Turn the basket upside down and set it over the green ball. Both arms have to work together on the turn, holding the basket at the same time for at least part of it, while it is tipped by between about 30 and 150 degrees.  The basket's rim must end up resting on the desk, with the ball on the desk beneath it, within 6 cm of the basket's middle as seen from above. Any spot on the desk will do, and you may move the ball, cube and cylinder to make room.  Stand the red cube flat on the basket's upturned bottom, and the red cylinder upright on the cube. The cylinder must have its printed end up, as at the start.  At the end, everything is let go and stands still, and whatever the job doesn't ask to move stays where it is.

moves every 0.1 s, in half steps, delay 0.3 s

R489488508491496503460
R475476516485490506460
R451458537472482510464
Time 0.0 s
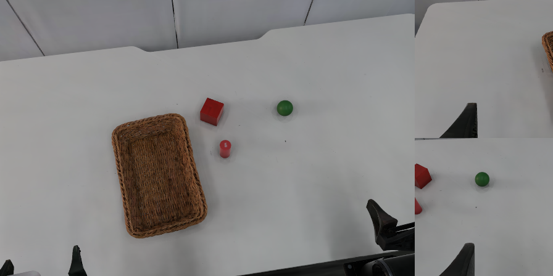C567 R587662291482553583598505518100 L435660266480552583598506520099

R430448554461478514483
R405452572453474515494
R391460584451472514500
R376482589449478512500
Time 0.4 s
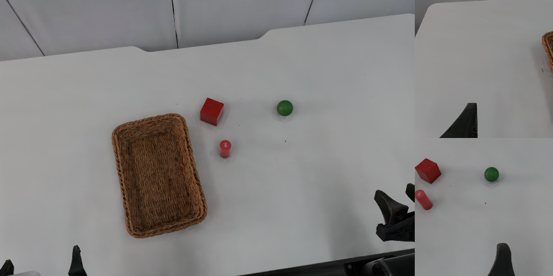C567 R583658295476561576597511522052 L435660266480552583598506520099

R375496597452482508500
R369518592455484505500
R363534585457484505500
R361554569459484505500
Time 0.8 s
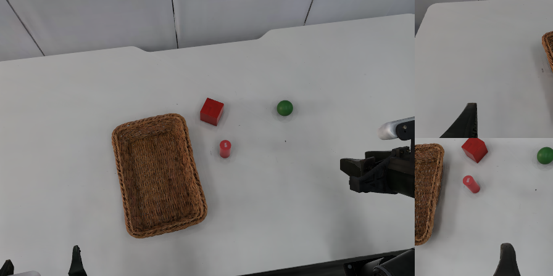C567 R564653308461578549591526532049 L435660266480552583598506520099

R362566561459486503500
R364578549463488502500
R366586539464490500500
R374598526466492498500
